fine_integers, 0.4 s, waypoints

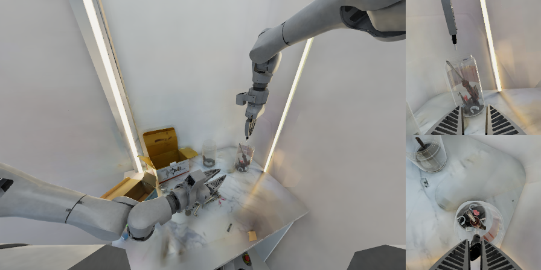R 459 -221 274, 13 -4 -99, 70 -71 12, 13. L 271 -56 169, 67 -71 -21, -75 -63 -20, 28. Base. Camera -119 24 603, 86 0 -51, 0 -100 0
45944,-22102,27420,28220,11615,1546,1330,27099,-5601,16922,19072,-10774,16802,2842,0,0,0

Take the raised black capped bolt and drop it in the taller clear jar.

46388,-22710,27186,28037,11542,1344,0,27127,-5591,16944,19058,-10785,16813,3000,-9,-4,5
